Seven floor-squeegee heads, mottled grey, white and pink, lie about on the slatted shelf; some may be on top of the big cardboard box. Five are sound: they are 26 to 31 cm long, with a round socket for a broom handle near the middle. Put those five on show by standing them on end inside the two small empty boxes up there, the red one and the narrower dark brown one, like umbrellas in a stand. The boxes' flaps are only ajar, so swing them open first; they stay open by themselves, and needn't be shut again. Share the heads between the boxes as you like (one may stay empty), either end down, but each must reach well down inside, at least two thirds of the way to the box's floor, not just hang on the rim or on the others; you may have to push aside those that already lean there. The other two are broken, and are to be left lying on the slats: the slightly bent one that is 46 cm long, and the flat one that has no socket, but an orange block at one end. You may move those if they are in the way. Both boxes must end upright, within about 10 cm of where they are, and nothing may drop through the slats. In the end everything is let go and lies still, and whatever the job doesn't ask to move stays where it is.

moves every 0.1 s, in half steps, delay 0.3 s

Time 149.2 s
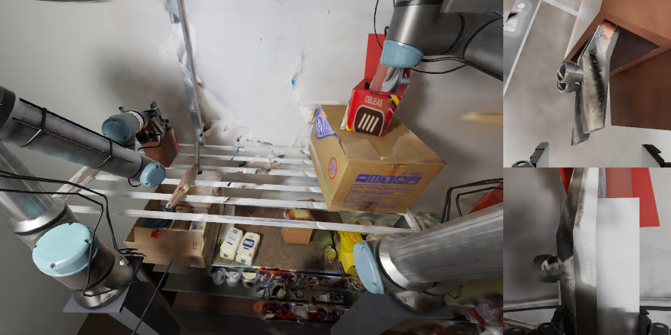C541 R620496432555511583417499556066 L389596458481530594406522474087

hold
R498512501
R498524501
R501536502498500501490
R501546502
R501548502
R503550501496500501490
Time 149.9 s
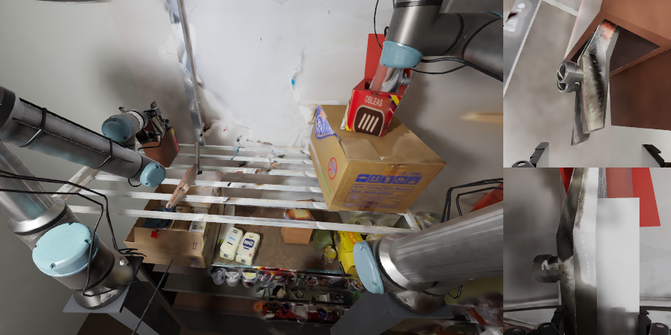C541 R620498432555511583417499556066 L389596458481530594406522474087

R503550501
R503544501
R503544501
R503546501498500501490
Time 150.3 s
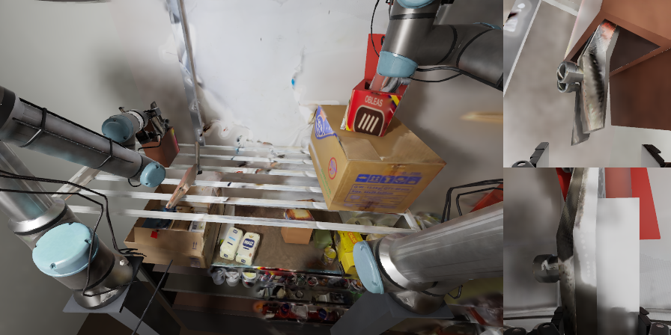C541 R620503433555512583417500556066 L389596458481530594406522474087

R503548501
R503550501497500503490
R503550501
R503550501
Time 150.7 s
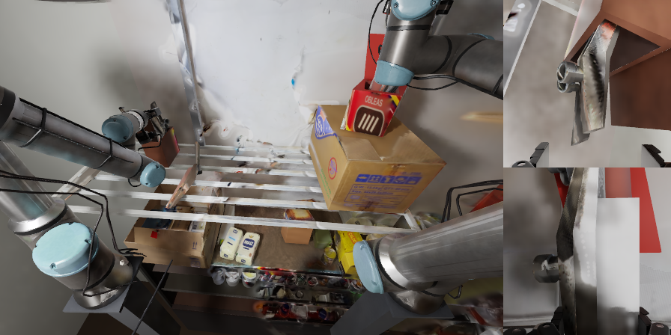C541 R620508433555513582417500556066 L389596458481530594406522474087

R503550501
R503544501
R503546501498500501490
R503548503
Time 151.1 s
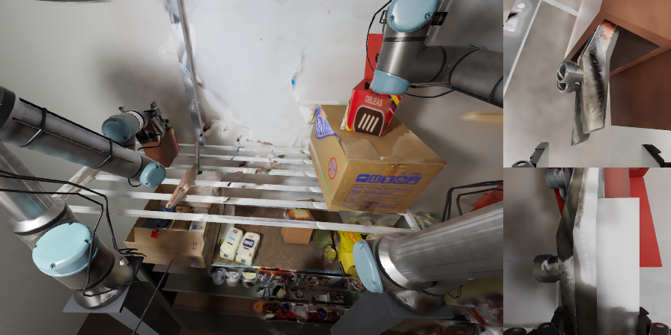C541 R620515433555514582417500555066 L389596458481530594406522474087

R503550503496502501490
R503552503
R503552503
R503552503
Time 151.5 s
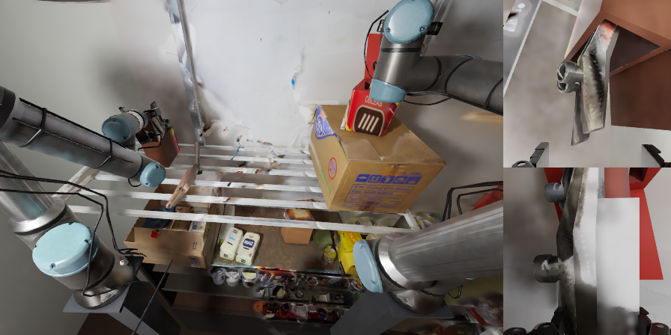C541 R620520434555515582417500555066 L389596458481530594406522474087

R503552503496500501490
R503546503
R503544503
R503540503
